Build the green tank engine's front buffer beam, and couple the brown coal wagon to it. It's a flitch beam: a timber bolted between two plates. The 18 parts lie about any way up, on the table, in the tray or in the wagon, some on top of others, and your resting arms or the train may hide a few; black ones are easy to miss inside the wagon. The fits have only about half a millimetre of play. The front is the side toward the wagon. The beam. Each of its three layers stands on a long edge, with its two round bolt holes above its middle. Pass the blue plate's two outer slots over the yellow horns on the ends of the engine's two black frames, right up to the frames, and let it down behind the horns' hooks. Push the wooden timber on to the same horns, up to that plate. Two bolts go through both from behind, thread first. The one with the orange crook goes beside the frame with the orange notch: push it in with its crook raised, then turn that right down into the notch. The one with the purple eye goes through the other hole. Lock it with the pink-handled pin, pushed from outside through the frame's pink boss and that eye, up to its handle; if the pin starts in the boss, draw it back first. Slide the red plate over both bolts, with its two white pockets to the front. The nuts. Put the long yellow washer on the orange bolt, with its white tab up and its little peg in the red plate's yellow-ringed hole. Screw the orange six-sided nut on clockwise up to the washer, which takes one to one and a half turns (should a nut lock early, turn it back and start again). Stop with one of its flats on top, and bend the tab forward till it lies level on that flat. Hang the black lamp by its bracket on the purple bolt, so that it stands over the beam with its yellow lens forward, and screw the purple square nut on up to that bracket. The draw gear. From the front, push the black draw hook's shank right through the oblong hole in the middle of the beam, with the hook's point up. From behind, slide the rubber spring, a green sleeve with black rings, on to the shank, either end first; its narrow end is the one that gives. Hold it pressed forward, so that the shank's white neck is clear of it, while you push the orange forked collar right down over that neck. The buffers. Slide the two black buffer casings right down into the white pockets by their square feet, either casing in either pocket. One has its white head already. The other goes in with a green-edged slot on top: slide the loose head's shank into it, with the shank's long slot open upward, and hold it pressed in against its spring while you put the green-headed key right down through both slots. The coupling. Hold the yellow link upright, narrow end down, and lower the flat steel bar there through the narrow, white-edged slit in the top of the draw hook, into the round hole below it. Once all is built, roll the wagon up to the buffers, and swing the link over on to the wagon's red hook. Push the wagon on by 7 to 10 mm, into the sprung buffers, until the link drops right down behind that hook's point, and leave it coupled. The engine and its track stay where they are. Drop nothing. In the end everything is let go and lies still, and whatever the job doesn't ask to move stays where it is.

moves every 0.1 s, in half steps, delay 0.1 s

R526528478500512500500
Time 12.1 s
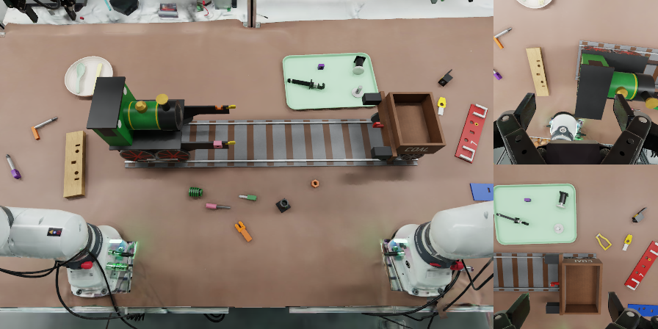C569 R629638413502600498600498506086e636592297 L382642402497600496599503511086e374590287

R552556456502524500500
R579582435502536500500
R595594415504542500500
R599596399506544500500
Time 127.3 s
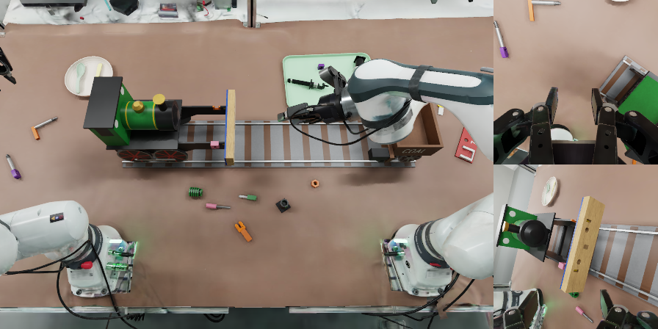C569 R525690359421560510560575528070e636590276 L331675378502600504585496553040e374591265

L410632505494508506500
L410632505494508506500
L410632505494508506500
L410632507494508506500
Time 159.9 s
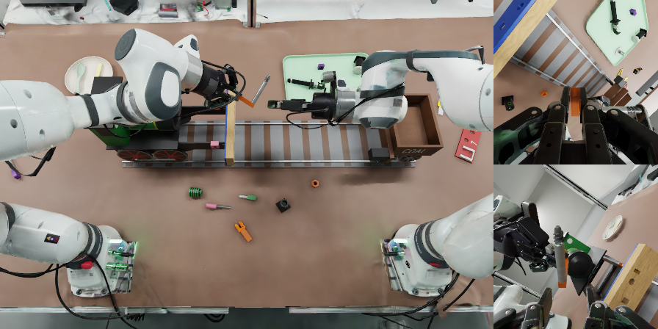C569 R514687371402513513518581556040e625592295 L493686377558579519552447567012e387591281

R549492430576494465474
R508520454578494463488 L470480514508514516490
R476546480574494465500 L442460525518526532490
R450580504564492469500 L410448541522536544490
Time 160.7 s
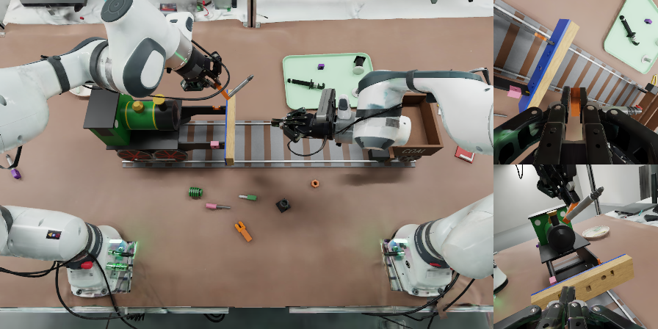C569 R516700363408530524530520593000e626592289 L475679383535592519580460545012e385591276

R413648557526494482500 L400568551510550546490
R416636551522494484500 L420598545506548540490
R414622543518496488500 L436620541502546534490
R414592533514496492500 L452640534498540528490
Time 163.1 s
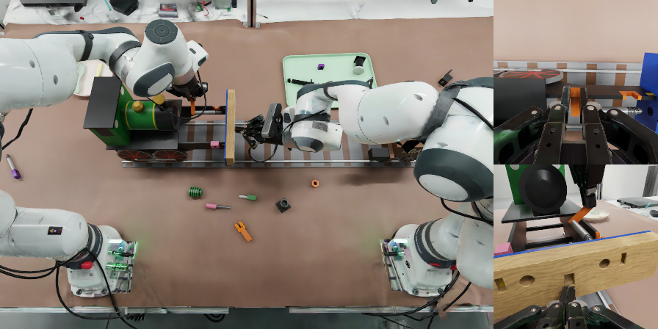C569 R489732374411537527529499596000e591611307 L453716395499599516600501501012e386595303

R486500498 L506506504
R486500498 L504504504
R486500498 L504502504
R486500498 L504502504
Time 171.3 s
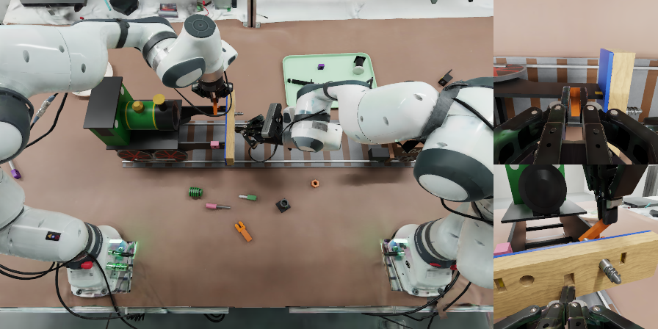C569 R489732374411537527529499596000e591611307 L472718395497600508600503501011e391602316

R486498498 L506520508456504494490
R486498498 L508520508456504494490
R486498498 L508522508456504494490
R486498498 L508526508454504492490
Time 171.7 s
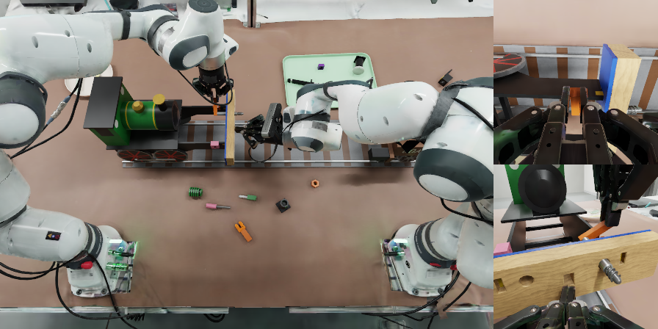C569 R489732374411537527529499596000e591611307 L472719395496599490600505501012e392608325

R486498498 L508530510454502492490
R486498498 L508534510456502490490
R486498498 L508540510456502490490
R486498498 L500500500500500500490
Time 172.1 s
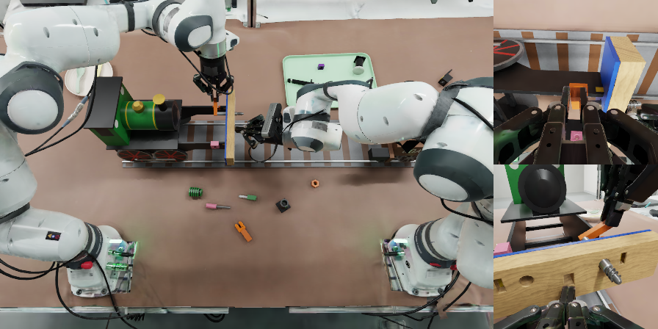C569 R489732374411537527529499596000e591611307 L472719395495595471600505500012e394615333

R486498498 L500500500500500500490
R486498496 L500500500506500500490
R486498496
R486498496
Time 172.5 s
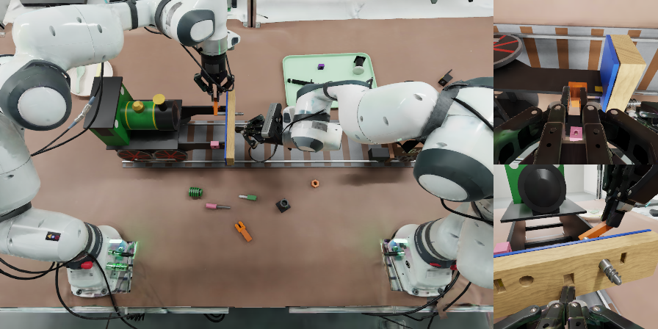C569 R489732374411538527529499596000e591611307 L472719395494594467600506501012e395619336

R486498496
R486498496 L498500498514500496490
R486498496 L498498498526502494490
R486498496 L494496496534502494490
R486498496 L492494494538502494490
R486498496 L492494494540502494490
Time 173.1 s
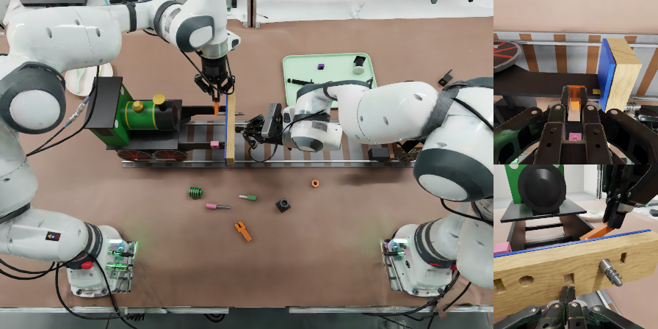C569 R489732374411538527529499596000e591611307 L473719396495597476600505500012e394615332

R486498496 L492496494538500494490
R486498496 L492498494536500492490
R486498496 L492500496534500492490
R486498496 L492500496534500492490
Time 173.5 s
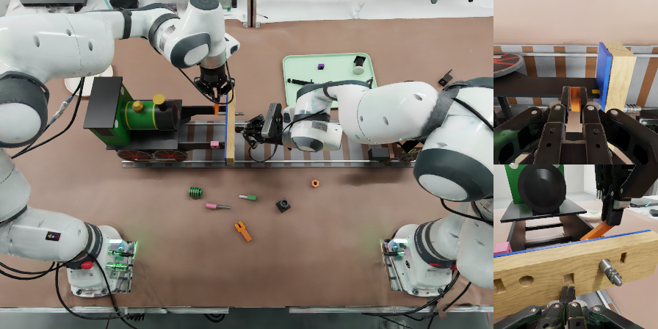C569 R489732374411538527529499596000e591611307 L473718395497600493600503500012e393607323

R486498496 L494500496532502492490
R486498496 L494500496524502494490
R486498496 L494500496514500496490
R486498496 L494500496508500498490
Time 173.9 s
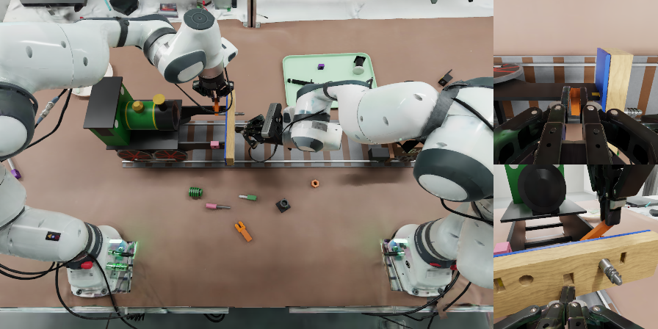C569 R489732374411538527529499596000e591611307 L473718395499600506600501500011e392603318

R486498496 L494500496
R486498496 L494500496
R486498496 L494500496
R486498496 L496500496
R486498496 L496500496
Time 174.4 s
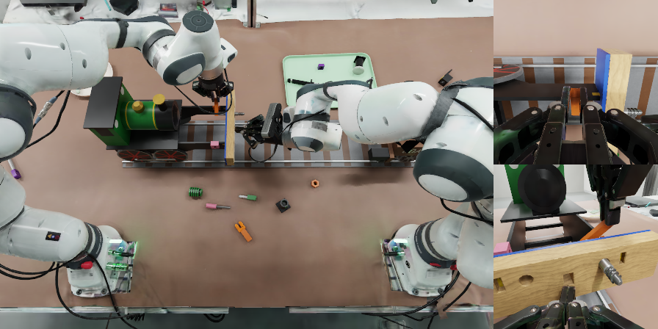C569 R489732374411538527529499596000e591611307 L472718395499600508600501500011e391602317

R486498496 L496504500492500498490
R486498496 L496508502480500498490
R486498496 L496514504468500498490
R486498496 L498516506458502500490
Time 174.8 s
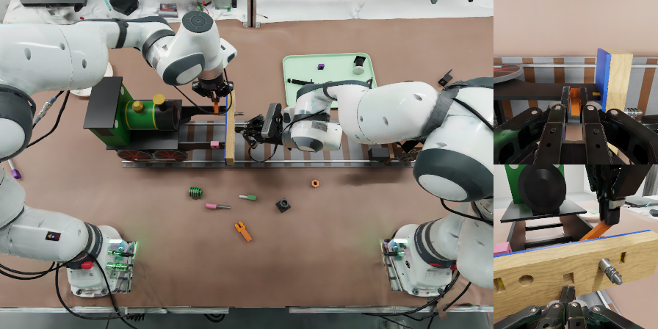C569 R489732374411538527529499596000e591611307 L472718395499600506600501501011e391603317

R486498496 L502520508454504498490
R486498496 L502522508450504498490
R486498496 L502524508450504496490
R486498496 L502524508450504496490
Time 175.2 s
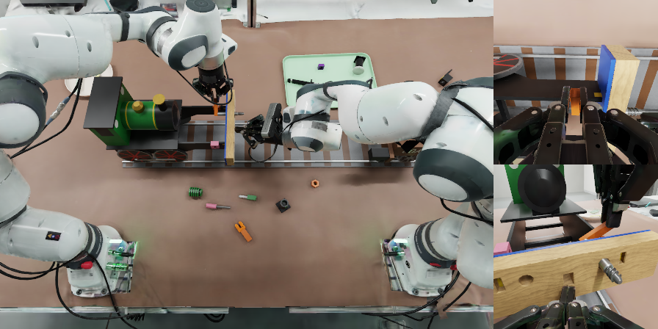C569 R489732374411538527529499596000e591611307 L472720396498599489600502501011e392608325

R486498496 L500524506450504496490
R486498496 L500524504452504494490
R486498496 L500524504454504494490
R486498496 L500522502458504494490
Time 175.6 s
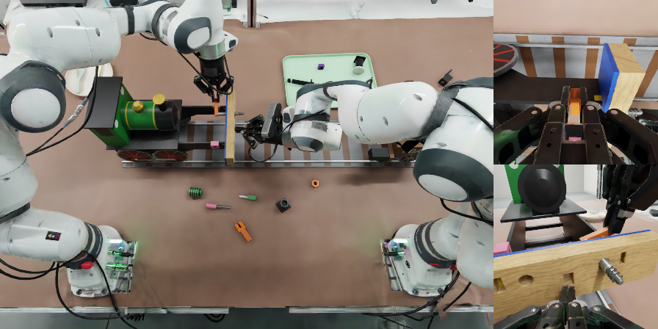C569 R489732374411538527529499596000e591611307 L472722397498596472600502501011e394616334

R486498496 L500524502464506496490
R486498496 L500526502470506496490
R486498496 L500522500476506496490
R486498496 L500524500482504496490
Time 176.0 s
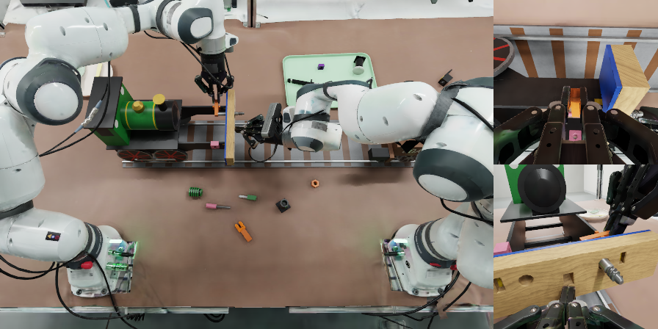C569 R489732374411538527529499596000e591611307 L472725397498590457600502501012e396626341

R486498496 L500526500486504494490
R486498496 L500524500490504494490
R486498496 L500524500492504494490
R486498496 L500524500492504494490
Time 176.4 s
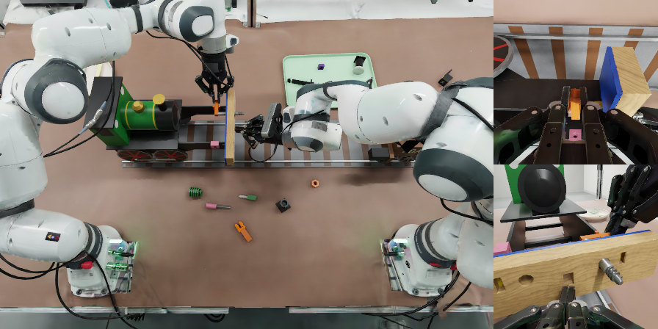C569 R489732374411538527529499596000e591611307 L472725397498589455600503501011e396628343

R486498496 L500524500492504494490
R486498496 L500524500492504494490
R486498496 L500524500492504494490
R486498496 L500524500492504494490
R486498496 L500524500492504494490
R486498496 L500522500492504494490
R486498496 L500518498494504494490
R486498496 L500512498498504494490
R486498496 L500506496502504494490
R486498496 L500506496502504494490
R486498496 L500500496502504494490
R486498496 L498494496502504494490
R486498496 L498500496496504494490
R486498496 L498506496492504494490
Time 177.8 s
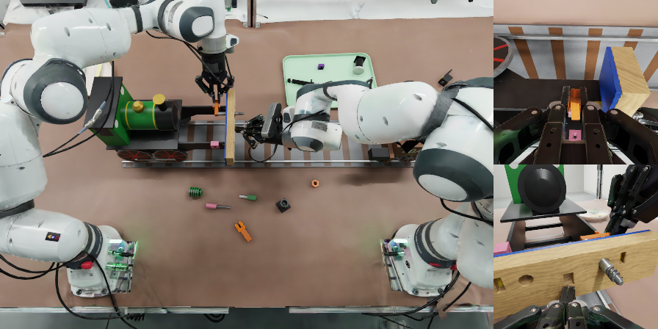C569 R489732374411538527529499596000e591611307 L472725397498589455600502501011e396628343

R486498496 L498508496490504494490
R486498496 L498514496490504494490
R486498496 L498520496490504494490
R486498496 L498524496490504494490
R486498496 L498524496490504494490
R486498496 L498522496490504494490
R486498496 L498522496490504494490
R486498496 L498522496490504494490
R486498496 L498522496490504494490
R486498496 L498522496490504494490
R486498496 L498522496490504494490
R486498496 L498522496490504494490
R486498496 L498512498496502496490
R486498496 L498500500504500498490
R486498496 L498500500504500498522
R486498496 L498500500504500498522
R486498496 L498500500502500498522
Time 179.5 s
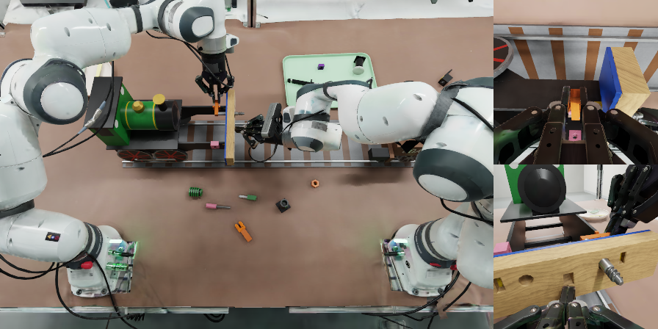C569 R489732374411538527529499596000e591611307 L472725397498590456600503501011e396628342

R486498496 L496498498500500498512
R486498496 L496492496
R486498496 L496490496
R486498496 L498490496
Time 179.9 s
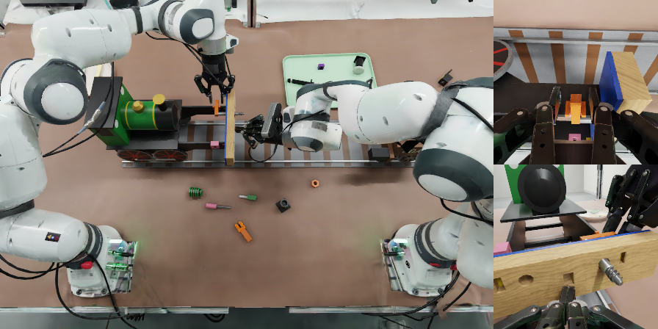C569 R489732374411538527529499596000e591611307 L472727398498590457600503501033e397628342

R486498496 L498490496
R486498496 L498490496
R486498496 L498490496
R486498496 L498490496
R486498496 L498468506
R486498496 L500448516
R486498496 L480438536500500498500
R486498496 L462434552500498498500
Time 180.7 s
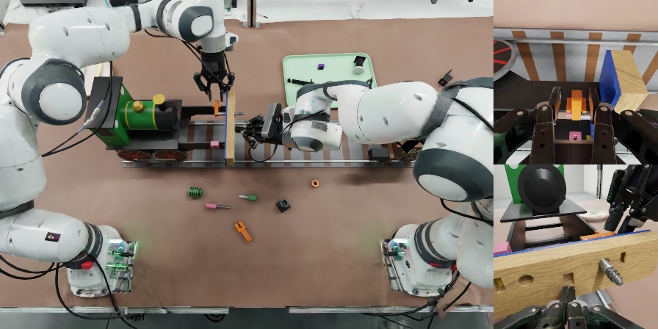C569 R489732374411538527529499596000e591611307 L472724399498591458600503501033e396626342

R486498496 L425460569502496496500
R486498496 L395490577502494494500
R486498496 L371514573502492494500
R486498496 L361528567502492492500
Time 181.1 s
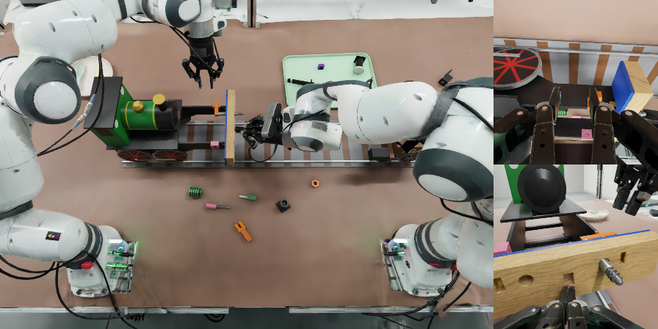C569 R489732374411538527529499596000e591611307 L461718409499592462600503504033e393624341

R486498496 L359534557504492494500
R486498496 L362532545504492494500
R486498496 L362526535506492496500
R486498496 L362524529506492496500
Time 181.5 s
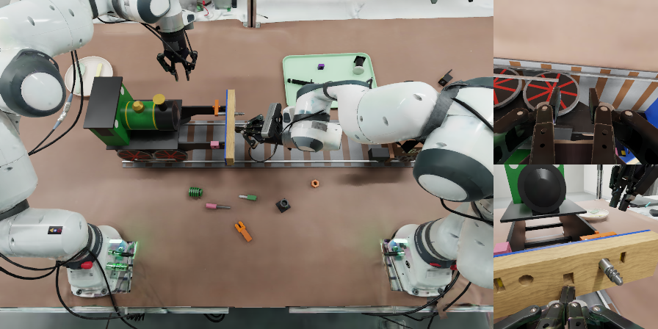C569 R489732374411538527529499596000e591611307 L441723419502593464600502510033e385623342

R486498496 L358522519506492496508
R486498496 L358522513506492496508
R486498496 L356522507506492496507
R486498496 L358522503506492494500
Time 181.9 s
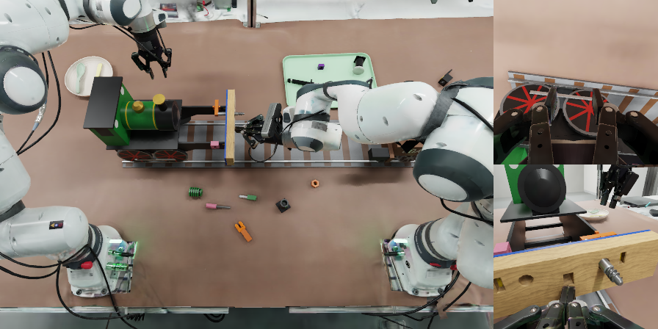C569 R489732374411538527529499596000e591611307 L415727425504595469599502516041e375619340

R486498496 L360522495506492494500
R486498496 L362522487506492494500
R486498496 L362520481504492496500
R486498496 L364520475504492496500
